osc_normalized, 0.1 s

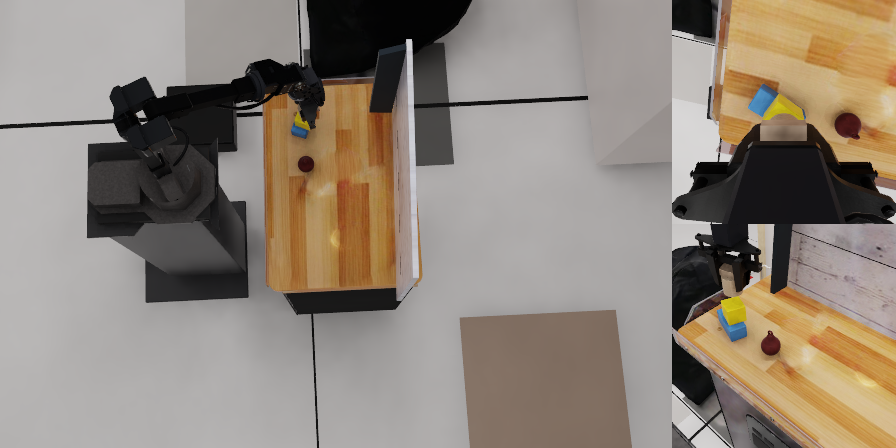R 258 113 102, 1 2 -100, 23 -97 -1, 30. Camera 297 -381 1489, 0 19 -98, 100 -5 -1

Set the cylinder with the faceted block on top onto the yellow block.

[0.001, 0.004, -0.020, 0.000, 0.000, 0.000, 1.00]
